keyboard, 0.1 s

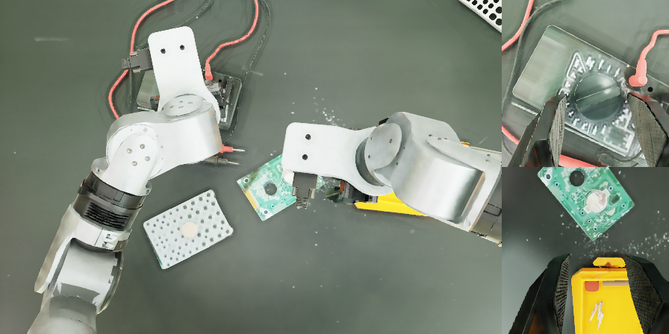R 85 645 104, -27 96 4, 16 1 99, 40. L -88 679 218, -11 86 50, 98 0 22, 45. Camera 714, -2 98 17, 100 2 0

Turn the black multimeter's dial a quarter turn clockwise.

L> f1 x1
